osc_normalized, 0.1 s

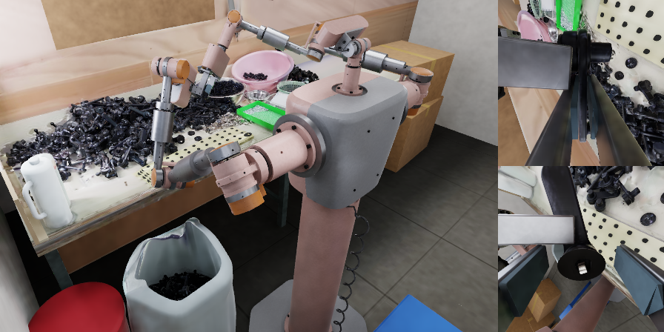R 555 97 244, -9 60 -80, 47 -68 -56, 59. L 563 133 241, 45 -65 -61, -23 57 -79, 6. Camera -487 752 740, 63 -53 -56, -64 -77 0

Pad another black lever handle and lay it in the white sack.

[0.004, -0.060, 0.054, -0.009, -0.004, 0.002, -0.50, 0.000, 0.000, 0.000, 0.000, 0.000, 0.000, 1.00]
